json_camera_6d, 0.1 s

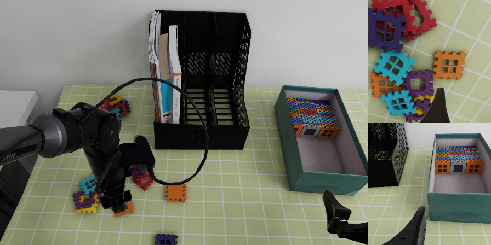R 322 143 511, -2 -48 88, 100 4 5, 100. L -144 156 586, -2 70 71, 37 67 -65, 56. Camera 629, 1 -65 -76
{"right": {"position": [0.322, 0.143, 0.511], "rotation": [0.058, -0.878, -0.476, 0.998, 0.040, 0.047], "gripper": 0.100}, "left": {"position": [-0.144, 0.156, 0.586], "rotation": [0.928, -0.255, 0.273, 0.373, 0.667, -0.646], "gripper": 0.056}}

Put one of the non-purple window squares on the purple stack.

{"right": {"position": [0.322, 0.143, 0.511], "rotation": [0.057, -0.877, -0.476, 0.998, 0.040, 0.046], "gripper": 0.100}, "left": {"position": [-0.179, 0.131, 0.598], "rotation": [0.883, -0.325, 0.339, 0.470, 0.621, -0.628], "gripper": 0.056}}
